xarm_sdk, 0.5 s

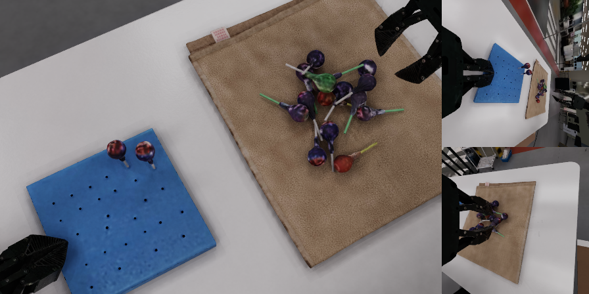R 500 -367 93, 18 24 -95, -96 -17 -22, 32. L 490 145 27, 28 -73 -62, -94 -34 -3, 0. Camera 236 38 745, 36 -19 -91, -46 -89 0
right.set_servo_cartesian([499.9, -367.3, 92.6, -167.0, 11.7, -77.5])
right.set_gripper_position(288)
left.set_servo_cartesian([490.0, 145.3, 26.8, -177.7, -51.7, -72.1])
left.set_gripper_position(0)

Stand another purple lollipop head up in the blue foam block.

right.set_servo_cartesian([501.3, -372.2, 90.5, -167.4, 13.5, -78.6])
right.set_gripper_position(287)
left.set_servo_cartesian([483.5, 152.3, 11.2, -178.9, -49.6, -70.3])
